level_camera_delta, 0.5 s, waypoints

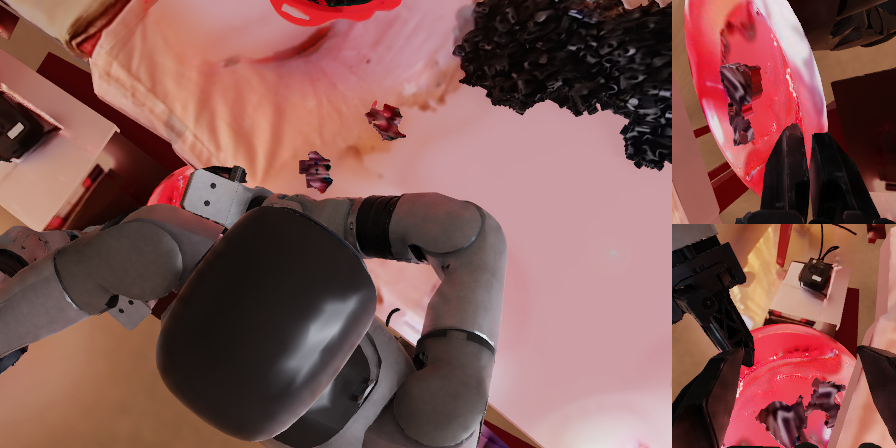R -171 1038 213, -79 57 24, 29 0 96, 66. L -213 1109 174, 55 82 19, -70 57 -42, 2. Camera 1072, 0 98 18, 100 0 0

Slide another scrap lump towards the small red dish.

R502488507498501500499 L500500500500500500498
